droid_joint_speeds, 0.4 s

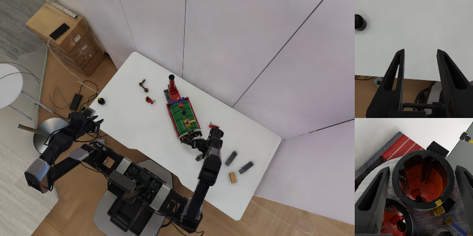R joints 12 143 -91 41 55 154, 359 -112 83, -21 79 -57, -51 41 76, 66. L joints 6 56 -44 36 -1 1, 182 342 268, 67 5 -74, 6 -100 -1, 34. Camera 165 -159 1323, 22 14 -97, 53 -85 0

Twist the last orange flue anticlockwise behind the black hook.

[-0.27, -0.12, 0.18, 0.13, 0.06, -0.77, 0.32, 0.00, 0.00, 0.00, 0.00, 0.00, 0.00, 0.64]
